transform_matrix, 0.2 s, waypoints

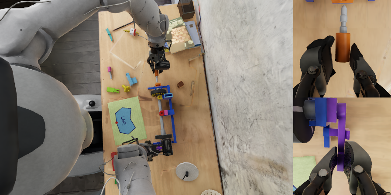R 337 -114 51, 42 2 -91, 3 -100 -1, 9. L 395 283 45, -2 -61 -79, -100 1 1, 20. Camera 310 -26 949, 2 19 -98, 99 -10 0
right matrix: 0.907 0.035 0.420 0.337 0.027 -0.999 0.025 -0.114 0.421 -0.011 -0.907 0.051; gripper: 0.009
left matrix: -0.002 -1.000 -0.017 0.395 -0.791 0.012 -0.612 0.283 0.612 0.013 -0.791 0.045; gripper: 0.020

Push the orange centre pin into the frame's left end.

right gripper: 0.000
left matrix: 0.031 -0.999 0.009 0.394 -0.786 -0.030 -0.618 0.279 0.618 0.012 -0.786 0.044; gripper: 0.000
